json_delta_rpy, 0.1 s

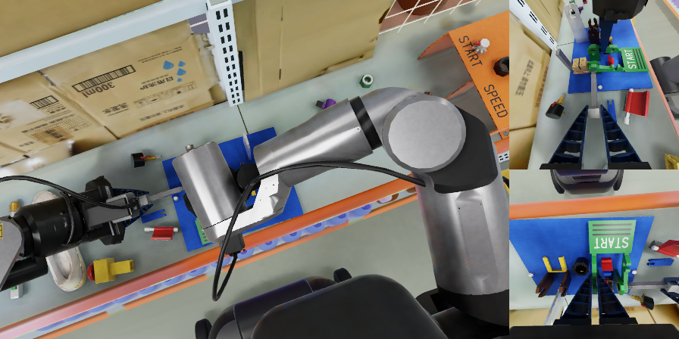R 334 42 44, 15 0 -99, 3 100 0, 8. L 361 188 45, 11 -71 -70, -99 2 -17, 21. Camera 205 11 846, 18 -6 -98, -33 -94 0

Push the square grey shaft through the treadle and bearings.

{"right": {"grip": 0.00}, "left": {"position": {"x": 0.0, "y": -1.2, "z": 0.0}, "grip": 0.00}}
